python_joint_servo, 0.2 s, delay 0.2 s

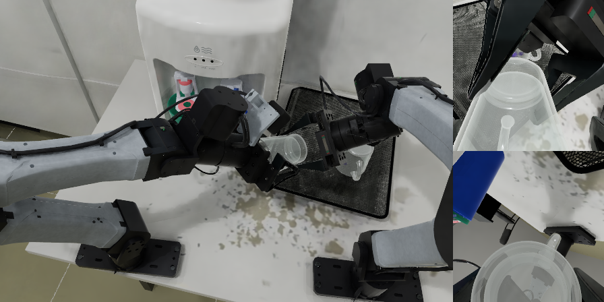R joints 8 73 47 -57 -56 62, 191 -65 154, -4 83 -55, -79 -37 -49, 60. L joints -54 54 31 -10 9 -11, 165 -40 169, 36 -77 -53, -80 -55 24, 92. Camera -223 15 719, 57 6 -82, 11 -99 0
right.servo_j([0.136, 1.281, 0.815, -0.987, -0.979, 1.079])
right.gripper.move(0.060)
left.servo_j([-0.938, 0.938, 0.543, -0.172, 0.160, -0.188])
left.gripper.move(0.092)

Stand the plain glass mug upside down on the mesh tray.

right.servo_j([0.136, 1.281, 0.825, -1.002, -0.926, 1.058])
right.gripper.move(0.049)
left.servo_j([-0.908, 0.643, 0.533, -0.448, 0.024, -0.224])
